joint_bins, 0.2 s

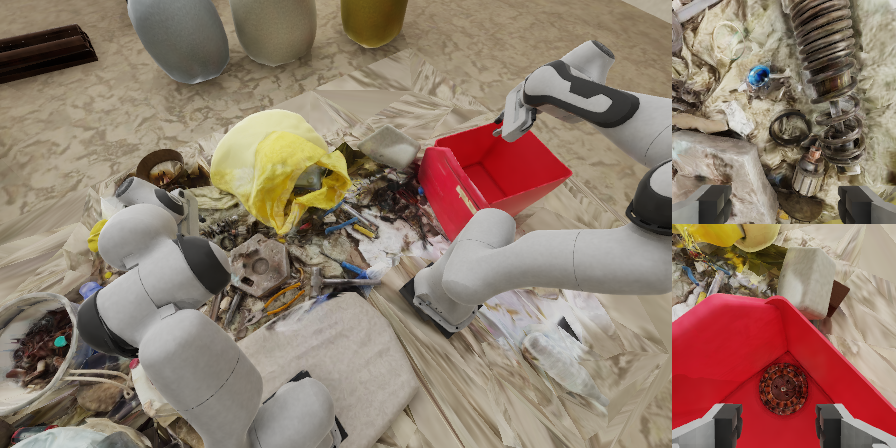R joints 19 -38 -78 -131 -20 121 -34, 247 -713 405, 29 19 -94, 54 -84 0, 43. L joints -3 45 2 -90 -21 123 -12, 654 239 172, -19 -27 -94, 93 -36 -8, 60. Camera 35 117 1051, 35 -27 -90, -61 -79 0

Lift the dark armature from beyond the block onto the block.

128 128 128 128 128 128 128 140 125 133 126 133 127 128 125 204
